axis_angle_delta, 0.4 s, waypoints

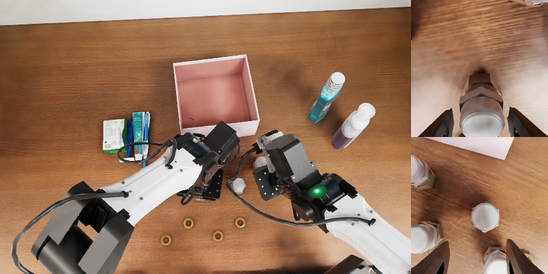R 257 -117 87, 46 19 -87, 38 -93 0, 44. L 226 41 46, 0 0 -100, -19 -98 0, 43. Camera 18 17 894, 37 0 -93, -4 -100 -2

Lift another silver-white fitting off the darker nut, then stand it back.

right position: 0.0 0.0 0.0; rotation: 0.40 0.65 -0.65 0.1; gripper: 4.4
left position: 1.4 -0.2 4.0; rotation: -0.21 -0.32 -0.92 11.2; gripper: 4.4
